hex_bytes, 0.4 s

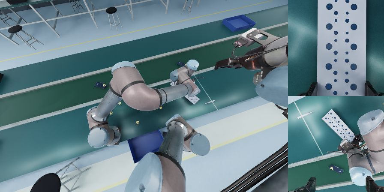R 392 327 287, 8 86 50, -100 6 6, 88. L 332 748 412, 3 100 0, -76 2 -65, 81. Camera 778, -3 92 39, 100 3 0

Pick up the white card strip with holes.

800800800800800800000448AB84AAA929739513B6
